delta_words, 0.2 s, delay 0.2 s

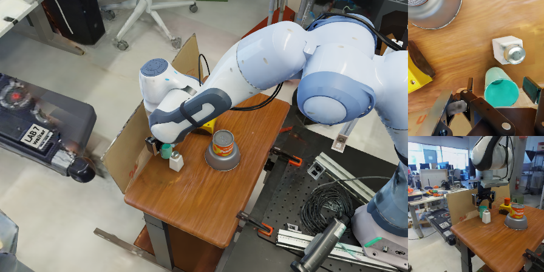R -114 957 653, 2 100 0, -63 2 -77, 76. Camera 1013, 0 81 59, 100 0 0

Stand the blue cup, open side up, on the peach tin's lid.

R left 10 down 8 away 3 cw 1 tipleft 1
